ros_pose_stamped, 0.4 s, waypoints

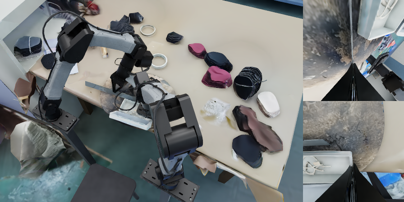R 196 -102 43, 18 -1 -98, 12 -99 3, 3. L 229 112 45, -47 23 -85, -88 -13 45, 2. Camera -193 -319 869, 46 27 -85, 49 -87 -1
right_pose: {position: {x: 0.1960, y: -0.1020, z: 0.0429}, orientation: {x: 0.994, y: 0.061, z: 0.090, w: 0.012}}
right_gripper: {position: 0.0034}
left_pose: {position: {x: 0.2287, y: 0.1124, z: 0.0446}, orientation: {x: 0.706, y: -0.654, z: -0.260, w: 0.079}}
left_gripper: {position: 0.0017}

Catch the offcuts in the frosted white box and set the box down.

right_pose: {position: {x: 0.1965, y: -0.0961, z: 0.0372}, orientation: {x: 0.994, y: 0.074, z: 0.080, w: 0.003}}
right_gripper: {position: 0.0000}
left_pose: {position: {x: 0.2283, y: 0.1121, z: 0.0450}, orientation: {x: 0.705, y: -0.654, z: -0.261, w: 0.082}}
left_gripper: {position: 0.0000}
